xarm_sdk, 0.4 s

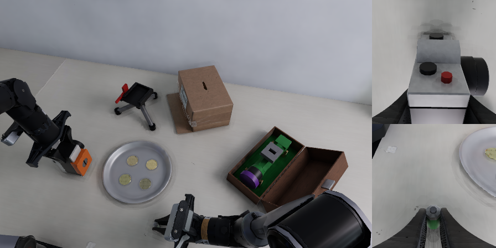R 152 42 34, -2 86 -50, 100 3 0, 13. L 256 343 98, 0 -17 -99, 100 3 0, 42. Camera 1 -67 688, 58 15 -80, 25 -97 0
right.set_servo_cartesian([151.8, 42.1, 34.5, -180.0, -59.7, 91.5])
right.set_gripper_position(107)
left.set_servo_cartesian([256.2, 343.3, 98.3, -179.7, 9.8, 92.0])
left.set_gripper_position(358)

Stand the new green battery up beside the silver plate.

right.set_servo_cartesian([148.5, 42.7, 20.3, -179.2, -58.9, 91.6])
right.set_gripper_position(58)
left.set_servo_cartesian([255.8, 343.1, 98.4, -179.6, 9.9, 92.0])
left.set_gripper_position(0)
